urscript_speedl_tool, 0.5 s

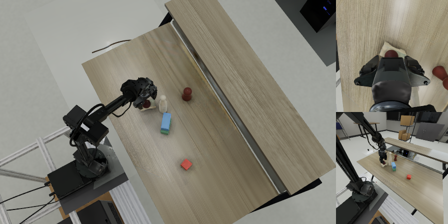R -73 1036 358, 0 100 0, 77 0 64, 50. Camera 1105, 1 96 29, 100 -1 0

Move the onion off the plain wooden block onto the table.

speedl(in_tool([-0.001, 0.000, 0.041, -0.01, 0.00, 0.00]), a=5)
rq_move(19)
